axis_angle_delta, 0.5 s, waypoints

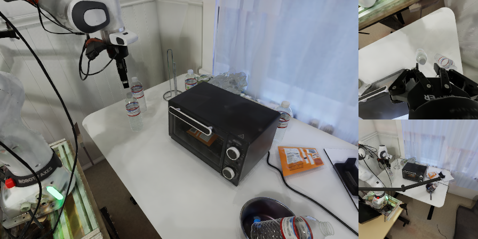R 380 173 247, 0 1 -100, 34 94 1, 54. Camera 153 -582 632, 42 66 -62, 82 -57 -6

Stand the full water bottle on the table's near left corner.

position: -0.2 -0.8 -5.1; rotation: -0.87 -0.49 0.04 0.6; gripper: 5.5
